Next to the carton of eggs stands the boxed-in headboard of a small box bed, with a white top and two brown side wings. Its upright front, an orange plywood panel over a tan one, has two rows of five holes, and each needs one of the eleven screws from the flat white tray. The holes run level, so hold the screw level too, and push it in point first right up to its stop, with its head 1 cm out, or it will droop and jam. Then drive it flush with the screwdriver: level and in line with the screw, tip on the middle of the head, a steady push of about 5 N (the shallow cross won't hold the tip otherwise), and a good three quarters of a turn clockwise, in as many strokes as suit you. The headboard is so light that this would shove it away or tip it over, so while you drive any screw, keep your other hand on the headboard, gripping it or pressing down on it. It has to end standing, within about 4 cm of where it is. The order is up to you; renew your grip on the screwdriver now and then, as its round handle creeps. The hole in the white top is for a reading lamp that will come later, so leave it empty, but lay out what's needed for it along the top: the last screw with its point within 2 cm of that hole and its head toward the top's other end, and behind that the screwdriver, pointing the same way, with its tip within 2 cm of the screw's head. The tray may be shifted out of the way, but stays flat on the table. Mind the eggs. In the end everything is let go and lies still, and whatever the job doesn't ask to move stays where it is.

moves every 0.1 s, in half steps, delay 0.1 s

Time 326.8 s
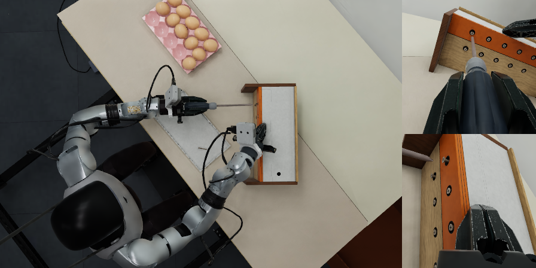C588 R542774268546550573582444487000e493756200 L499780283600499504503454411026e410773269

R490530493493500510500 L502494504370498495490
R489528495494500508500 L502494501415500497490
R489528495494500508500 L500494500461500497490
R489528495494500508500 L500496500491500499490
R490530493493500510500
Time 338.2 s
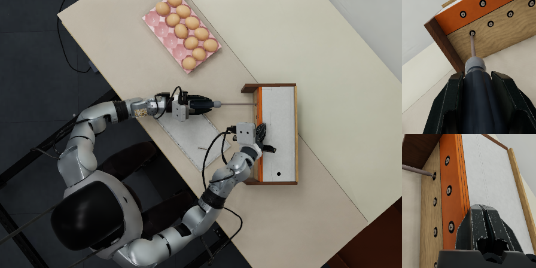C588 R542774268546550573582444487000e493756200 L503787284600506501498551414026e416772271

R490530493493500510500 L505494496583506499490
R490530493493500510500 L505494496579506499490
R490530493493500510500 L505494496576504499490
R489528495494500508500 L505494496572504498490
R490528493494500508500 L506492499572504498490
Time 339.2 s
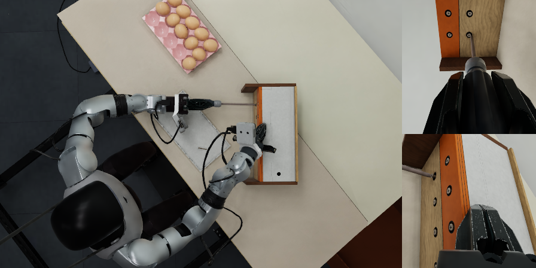C588 R542774268546550573582444487000e493756200 L503787284600508500492600501026e416767276

R489528495493500510500 L492492502509500497490
R489528495493500510500 L486492503498500496490
R490530493493500510500 L483492503492498497490
R489528495494498508500 L484488506489496495490
R489528495494498508500 L485486504487498494490
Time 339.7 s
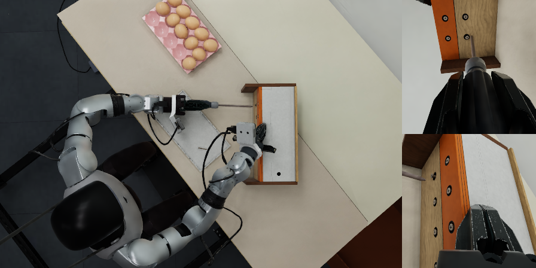C588 R542774268546550573582444487000e493756200 L501788283600509498491599505026e414766276

R489528495494498508500 L485488507486498495490
R489528495493498510500 L488488506489498495490
R489528495493500510500 L495488507493496495490
R489530495493500510500 L500488507496496495490
R489528495494500508500 L500490510
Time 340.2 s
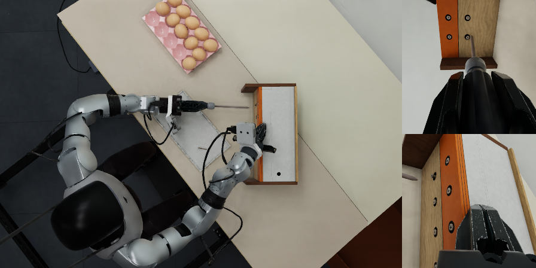C588 R542774268546550573582444487000e493756200 L498787282600508497492600498026e412766276

R489528495494500508500 L500492510
R490528493494500508500 L499492512
R491530492493500510500 L499494509
R490530493493500510500 L498498506
R489530495493500510500
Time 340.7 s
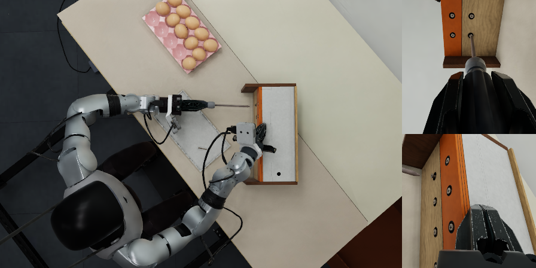C588 R542774268546550573582444487000e493756200 L498786283600507498493600497026e412766276

R489528495493500510500
R490528493493500510500
R490528493494500508500
R489528495494500508500
R489528495494500508500
R490530493493500510500
R490530493493500510500 L506500502492502502490
R490530493493500510500 L511500505483502500490
R489528495494500508500 L515500503478504500490
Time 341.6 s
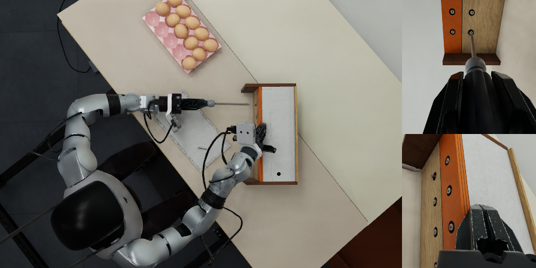C588 R542774268546550573582444487000e493756200 L498786284600507499493600495026e412766276

R489528495494500508500 L511500498442502499490
R490528493494500508500 L504500498408498499490
R491530492493500510500 L502496497385496498490
R490530493493500510500 L501494498379494496490
R489530495493500510500 L502492497379496496490
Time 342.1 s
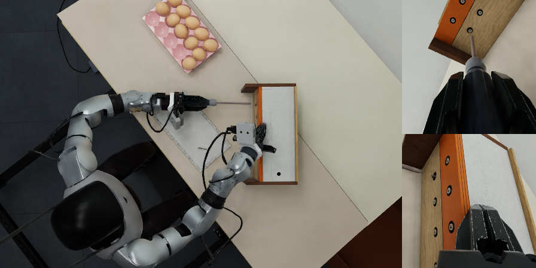C588 R542774268546550573582444487000e493756200 L500788285600507499494582442026e414768275

R489528495494500508500 L502490497380496495490
R490528493494500508500 L503490495380496495490
R490528493494500508500 L503492492377496495490
R490530493493500510500 L504492491377498495490
R490530493493500510500 L505492489378498493490
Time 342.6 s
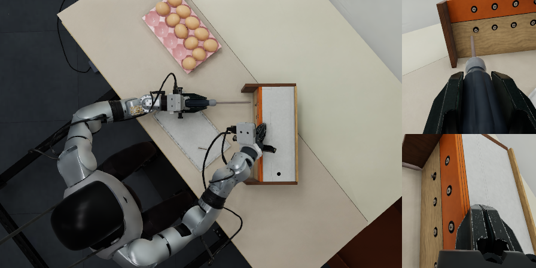C588 R542774268546550573582444487000e493756200 L499788286600505502502503400026e413772271

R490530493493500510500 L505492489380498495490
R489528495494500508500 L504492488380498495490
R489528495494500508500 L504490488378498493490
R489528495494500508500 L504490488378498493490
R490530493493500510500 L504490488421500494490
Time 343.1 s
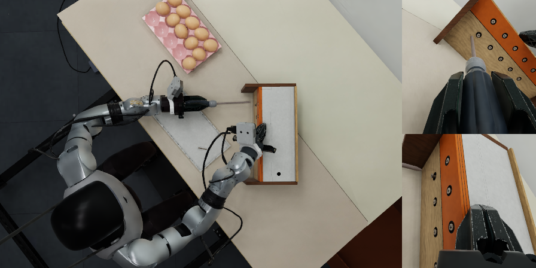C588 R542774268546550573582444487000e493756200 L500788285600507505508423437026e412774269

R491530492493500510500 L504490488463504494490
R490530493493500510500 L502494490491504496490
R489528495494500508500 L502496490
R489528495494500508500 L503494492
R489528495494500508500 L504494491
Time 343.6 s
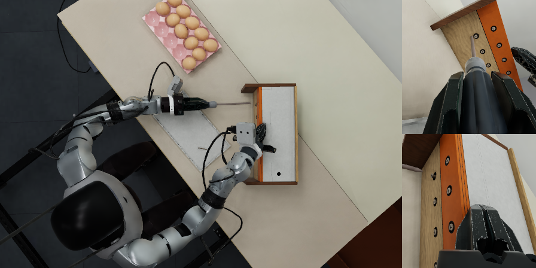C588 R542774268546550573582444487000e493756200 L500787285600507504508409458026e412775268

R490530493493500510500 L503494492
R491530492493500510500 L502496494
R490530493493500510500 L502496494
R489528495494500508500 L502498497
R489528495494500508500
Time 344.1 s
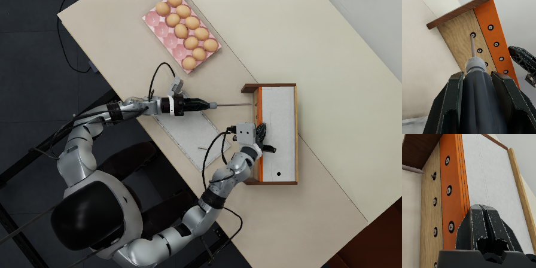C588 R542774268546550573582444487000e493756200 L500787284600505503506409459026e412775268

R490528493494500508500
R490530493493500510500
R490530493493500510500
R490530493493500510500 L504500498500498500490
R489528495494500508500 L507500493500496500490
R489528495494500508500 L509498497
R490528493494500508500 L508498498
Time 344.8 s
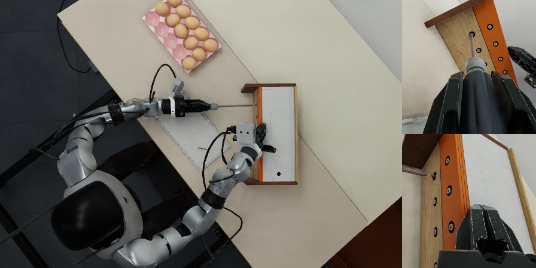C588 R542774268546550573582444487000e493756200 L501787283600505504506409460026e413775267

R491530492493500510500 L504500501e508510488
R490530493493500510500 L502504501e506512485
R490530493493500510500 L499504504
R489528495494500508500 L495506507
R489528495493500510500 L498506503
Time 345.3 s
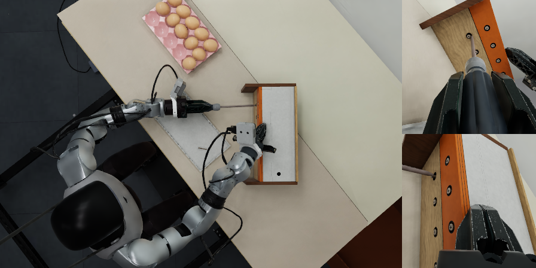C588 R542774268546550573582444487000e493756200 L502786283600504504505409459026e414777265

R490528493493500510500 L499504502
R490530493493500510500 L502502501
R489528495494498508500
R489528495494500508500
R489528495494500508500
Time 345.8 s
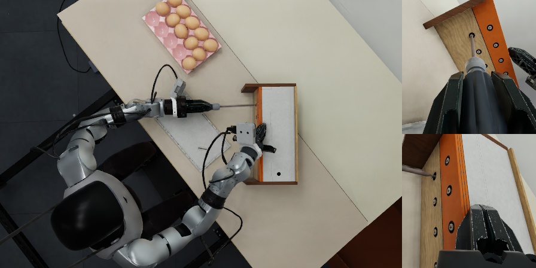C588 R542774268546550573582444487000e493756200 L502787283600505504506409459026e414777265

R490528493493500510500
R490530493493500510500
R489530495493500510500
R489528495494500508500
R490528493494500508500
R490528493494500508500
R490530493493500510500
R490530493493500510500
R490530493493500510500
R489528495494500508500
R489528495494500508500
R490528493494500508500 L503502499
R491530492493500510500
R490530493493500510500 L503502499516500501490
R490530493493500510500 L504500498530502502490
R489528495493500510500 L504500498550502501490
R489528495493500510500 L504498498565504501490
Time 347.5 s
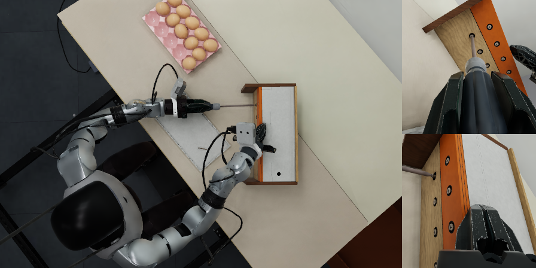C588 R542774268546550573582444487000e493756200 L502787283600504504506414449026e415777266

R490528493494500508500 L504498498579504501490
R490528493494500508500 L504500498587504502490
R489528495494498508500 L504500498591504502490
R490530493493500510500 L503500499594504502490
R489530495493500510500 L503500499595504503490
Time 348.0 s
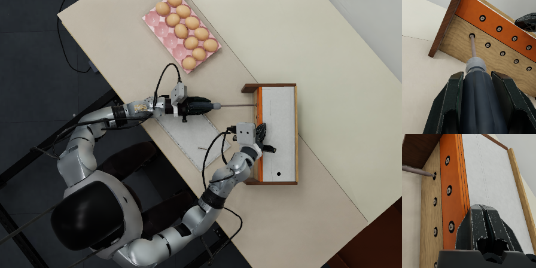C588 R542774268546550573582444487000e493756200 L503787283600503503504458410026e415775268

R489528495493498510500 L504500498594504502490
R489528495493498510500 L504500498591504502490
R489528495493498510500 L504500498587504502490
R489528495494500508500 L502498497582504501490
R489528495494500508500 L501500498579504501490
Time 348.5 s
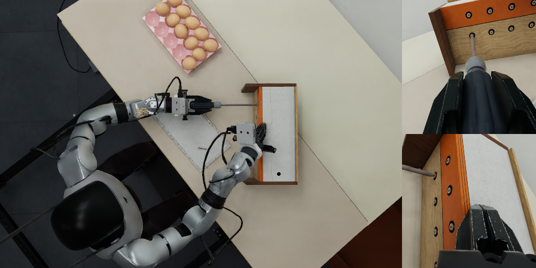C588 R542774268546550573582444487000e493756200 L503787284600504501500524403026e416773270

R489528495494500508500 L501498498578504500490
R490530493493500510500 L503500499575504501490
R490530493493500510500 L501500498570504500490
R490530493494500508500 L501500498568504501490
R489528495494500508500 L501500498565504501490
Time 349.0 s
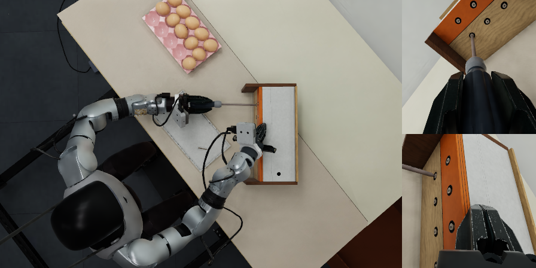C588 R542774268546550573582444487000e493756200 L503787284600505499496573432026e417770273

R489528495494500508500 L501498498565504501490
R490530493493500510500 L501498498558504501490
R490530493493500510500 L501498498552502499490
R490530493493500510500 L501498498540502498490
R489528495494500508500 L503496499533502498490
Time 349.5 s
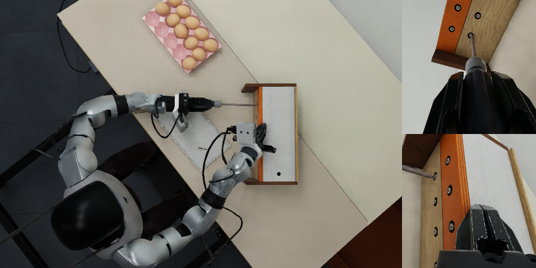C588 R542774268546550573582444487000e493756200 L503787283600507499493595469026e417768275

R489528495494500508500 L494496501520502499490
R489528495494500508500 L487496501508500498490
R490530493493500510500 L482496502498500499490
R490530493493500510500 L478500507491498499490
R490530493493500510500 L480496508487496498490
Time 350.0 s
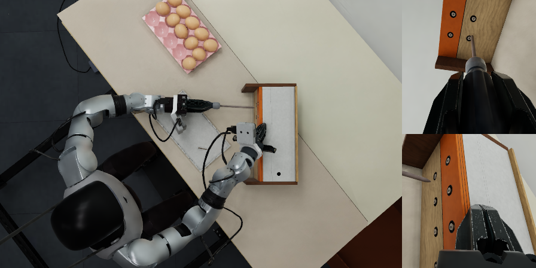C588 R542774268546550573582444487000e493756200 L502787282600507497492598479026e415767276

R490528493494500508500 L481494506487496498490
R489528495494500508500 L480494508487496498490
R489528495494500508500 L484496509490498498490
R490530493493500510500 L490496508494498498490
R490530493493500510500 L495498507
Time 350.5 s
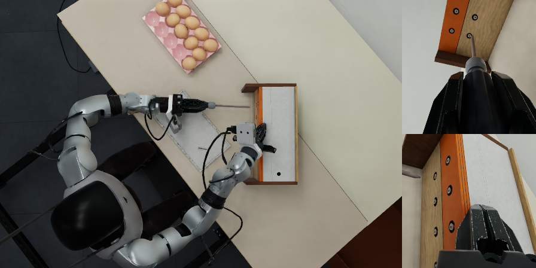C588 R542774268546550573582444487000e493756200 L499787282600506497493596471026e412767276

R490530493493500510500 L495500511
R489528495494500508500 L495500511
R489528495494500508500 L495500511
R490528493494500508500 L496500509
R490530493493500510500 L498500506
R490530493493500510500
